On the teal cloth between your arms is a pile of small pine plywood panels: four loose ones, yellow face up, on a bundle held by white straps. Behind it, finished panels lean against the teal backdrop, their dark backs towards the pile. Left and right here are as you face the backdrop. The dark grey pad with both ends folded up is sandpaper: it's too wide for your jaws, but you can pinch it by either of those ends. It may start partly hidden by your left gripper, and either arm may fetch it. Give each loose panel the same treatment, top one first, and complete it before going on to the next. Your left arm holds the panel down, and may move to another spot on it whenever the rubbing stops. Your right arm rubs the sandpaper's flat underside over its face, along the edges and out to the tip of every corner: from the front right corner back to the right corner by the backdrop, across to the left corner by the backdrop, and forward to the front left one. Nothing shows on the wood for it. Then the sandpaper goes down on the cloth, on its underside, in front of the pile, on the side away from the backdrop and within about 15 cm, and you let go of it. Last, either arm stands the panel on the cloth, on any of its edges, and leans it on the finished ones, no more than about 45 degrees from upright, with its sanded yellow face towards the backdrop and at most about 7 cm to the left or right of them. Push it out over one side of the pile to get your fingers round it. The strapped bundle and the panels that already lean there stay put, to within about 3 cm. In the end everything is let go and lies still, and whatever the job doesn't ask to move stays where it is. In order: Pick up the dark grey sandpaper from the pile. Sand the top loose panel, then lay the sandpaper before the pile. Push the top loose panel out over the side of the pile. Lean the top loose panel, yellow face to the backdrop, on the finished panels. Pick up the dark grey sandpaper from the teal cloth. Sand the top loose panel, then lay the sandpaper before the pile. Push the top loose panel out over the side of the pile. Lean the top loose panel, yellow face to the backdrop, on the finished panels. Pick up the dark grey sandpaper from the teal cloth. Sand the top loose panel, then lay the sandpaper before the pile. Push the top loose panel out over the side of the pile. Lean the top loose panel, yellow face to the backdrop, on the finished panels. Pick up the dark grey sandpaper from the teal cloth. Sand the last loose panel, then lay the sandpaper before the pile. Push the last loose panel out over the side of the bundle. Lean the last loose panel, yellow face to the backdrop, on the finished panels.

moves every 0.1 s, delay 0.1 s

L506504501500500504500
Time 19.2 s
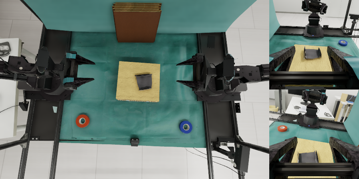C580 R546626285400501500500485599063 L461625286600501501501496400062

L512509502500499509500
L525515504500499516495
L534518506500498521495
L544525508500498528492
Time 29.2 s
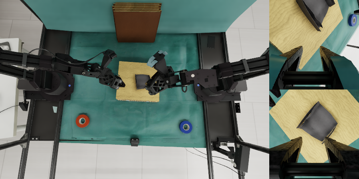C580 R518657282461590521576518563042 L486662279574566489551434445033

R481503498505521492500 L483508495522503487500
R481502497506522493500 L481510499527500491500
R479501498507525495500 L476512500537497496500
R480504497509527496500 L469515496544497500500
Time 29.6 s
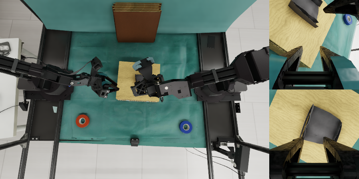C580 R510664282484592536594502534038 L480662276585552504534451420033

R484498497508519499500 L470517497541496507500
R489493497507512501500 L475516502535495510500
R493489498504506502500 L483515506526495510505
R496486499502502503500 L489512504518496508505
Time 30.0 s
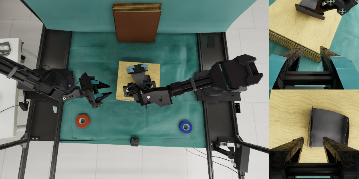C580 R507668282496589545599496516038 L471664274582550528537492407035

R497485498501500503500 L496507503510497505500
R498485498501500504500 L500505503506497503500
R498485499501500504500 L501505503503498502500
R498484498501500504500 L501506502503499502500
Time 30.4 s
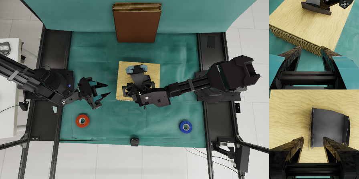C580 R506668282496589545599496515038 L470665274580550533539499408037

R499486498501500503500 L502505501503499502500
R499488498 L502505501503499502500
R499491500 L501504501
R500495501 L500502501
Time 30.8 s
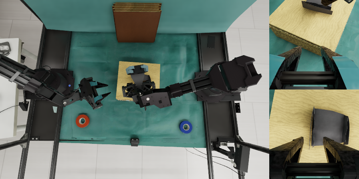C580 R506665281494588546599498516038 L470666275579551534539501408037

R500498500
hold
hold
hold
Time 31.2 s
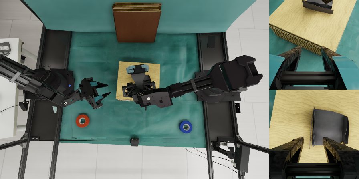C580 R506664281494588546599499515038 L470666275579551535539502408037

R501504503500501498500
R501507507500504496500
R501516513500505494500
R502527518500506493500
R502533520501505494500
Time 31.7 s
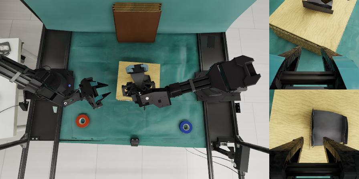C580 R506667283499589546599495512038 L470666275579551535539502408037

R502534519501503496500
R503532512500501497500
R504529509500501497500
R504521506500501497478
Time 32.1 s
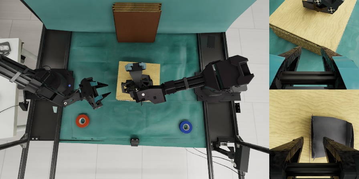C580 R505674286500589546599495510038 L470666275579551535539502408037

R504516506501501496478
R505513506501501496488
R505512506501501497500
R504512506501501497500
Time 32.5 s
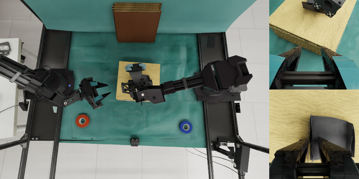C580 R505675287500589547599495510016 L470666275579551535539502408037

R505511505500501497500
R504510505500501497500
R504509504500501497484
R504509504500501497484
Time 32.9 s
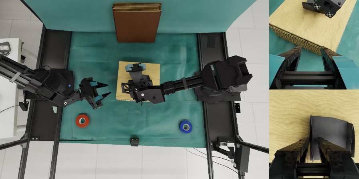C580 R505675287499588547599495511007 L470666275579551535539502408037

R505510504500501497494
R505509504500501497500
R505509504500501497500
R504509504500501497500
R504509504500501497498
R504509504500501497498
R504500504500501497498
R504492504500501497498
